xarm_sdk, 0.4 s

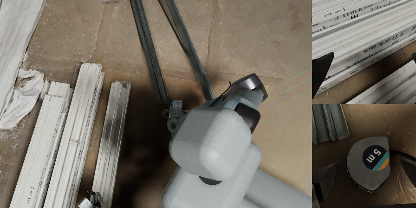R 301 -430 26, 27 -51 -82, -88 -48 0, 86. L 422 204 228, 81 -13 -57, -16 -99 0, 101. Camera -6 314 1836, 21 -36 -91, -87 -49 0
right.set_servo_cartesian([301.4, -429.9, 26.5, 180.0, -35.2, -61.6])
right.set_gripper_position(719)
left.set_servo_cartesian([421.8, 204.1, 228.2, -179.8, -54.9, -9.2])
left.set_gripper_position(850)

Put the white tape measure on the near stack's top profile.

right.set_servo_cartesian([302.5, -429.4, 19.0, 180.0, -35.1, -61.3])
right.set_gripper_position(389)
